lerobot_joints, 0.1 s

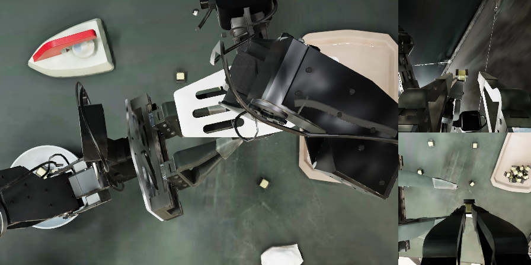R joints -25 24 -39 -2 104 52, 206 -52 270, 1 0 -100, 20 -98 0, 12. L joints 21 18 36 1 -70 -29, 196 -29 240, 35 -89 29, 86 18 -47, 43. Camera 145 7 861, 7 0 -100, -1 -100 0
{"right_j1.pos": -25.1, "right_j2.pos": 24.1, "right_j3.pos": -39.2, "right_j4.pos": -1.6, "right_j5.pos": 104.1, "right_j6.pos": 52.5, "right_grip.pos": 20, "left_j1.pos": 21.0, "left_j2.pos": 17.8, "left_j3.pos": 36.5, "left_j4.pos": 1.3, "left_j5.pos": -69.8, "left_j6.pos": -28.9, "left_grip.pos": 70}

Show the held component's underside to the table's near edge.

{"right_j1.pos": -25.1, "right_j2.pos": 24.1, "right_j3.pos": -39.2, "right_j4.pos": -1.6, "right_j5.pos": 104.1, "right_j6.pos": 52.5, "right_grip.pos": 0, "left_j1.pos": 20.8, "left_j2.pos": 18.7, "left_j3.pos": 31.8, "left_j4.pos": 1.1, "left_j5.pos": -65.9, "left_j6.pos": -28.9, "left_grip.pos": 69}
